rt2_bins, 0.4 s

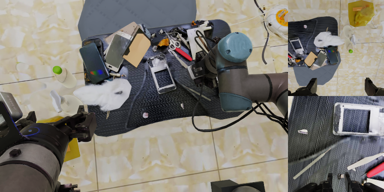R 496 -123 45, 0 -1 -100, 97 26 0, 26. L 375 296 425, 47 1 -88, 0 100 1, 88. Camera 329 161 915, 12 -8 -99, -11 -99 6

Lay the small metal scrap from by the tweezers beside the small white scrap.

0 127 129 128 128 128 128 181 128 128 128 128 128 128 0
